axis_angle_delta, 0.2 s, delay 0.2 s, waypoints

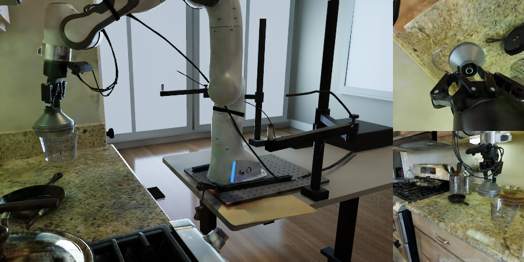R 560 -209 214, 16 -6 -99, 40 92 1, 57. Camera 538 982 416, -38 -89 -25, -92 39 0

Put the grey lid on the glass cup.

position: 2.1 -2.3 0.2; rotation: -0.64 -0.11 -0.76 1.4; gripper: 1.7
